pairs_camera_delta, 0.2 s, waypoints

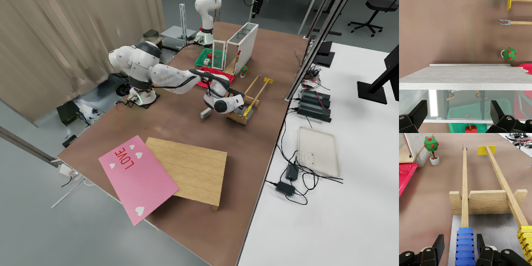R 269 -213 1144, 45 -20 87, 83 44 -33, 49. L 425 -888 1205, 2 58 81, -52 70 -49, 87. Camera 864, -2 -59 -81

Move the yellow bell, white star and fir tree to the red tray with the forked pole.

R: position x=+6 y=+1 z=+2 rotation rx=+0.6 ry=+0.4 rz=-0.7 grip=-4 | L: position x=-1 y=+0 z=+0 rotation rx=+0.1 ry=+0.1 rz=-0.3 grip=+1
